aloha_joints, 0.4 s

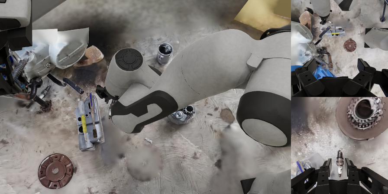R joints 42 29 7 -125 5 166 18, 393 154 52, 8 21 -97, -33 -92 -23, 29. L joints 0 -43 0 -125 0 82 45, 299 304 521, 0 -1 -100, -100 2 0, 85. Camera 0 104 1019, 37 -6 -93, -17 -99 0
[-0.005, -0.756, -0.009, -2.182, -0.009, 1.427, 0.787, 1.00, 0.732, 0.502, 0.129, -2.179, 0.089, 2.889, 0.311, 0.35]

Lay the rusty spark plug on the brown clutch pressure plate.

[-0.005, -0.756, -0.009, -2.182, -0.009, 1.427, 0.787, 1.00, 0.741, 0.520, 0.126, -2.175, 0.094, 2.905, 0.313, 0.34]
